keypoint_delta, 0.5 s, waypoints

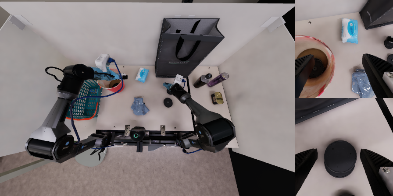R 214 651 282, 21 88 44, 90 0 -43, 85. L -184 474 292, 36 82 45, 92 -22 -33, 93. Camera 690, 0 96 28, 100 0 0

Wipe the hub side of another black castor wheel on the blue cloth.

R500513499496503499504501497 L540511467521482490519514482
